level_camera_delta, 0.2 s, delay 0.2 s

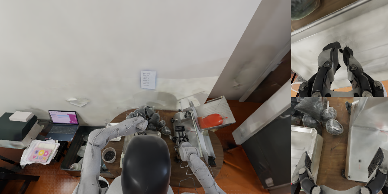R 281 936 476, -4 58 81, 100 -2 6, 120. L -7 1068 537, 5 99 11, 91 -1 -42, 6. Camera 1214, 2 72 69, 100 -2 0

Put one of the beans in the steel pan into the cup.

L482482491500500500494
